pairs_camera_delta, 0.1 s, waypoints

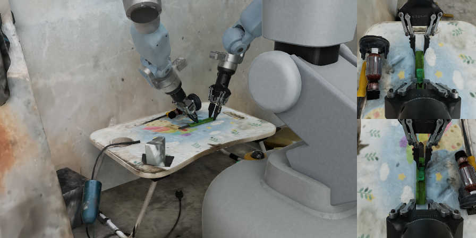R 128 -8 1577, -27 95 14, -62 -28 73, 23. L 62 4 1529, 46 63 62, 60 29 -74, 14. Camera 581, 0 -93 -37

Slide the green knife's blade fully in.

R: position x=+1 y=+0 z=+1 rotation rx=+0.5 ry=+0.1 rz=+0.1 grip=-23 | L: position x=+20 y=-4 z=+14 rotation rx=-0.1 ry=+0.2 rz=+0.0 grip=-14
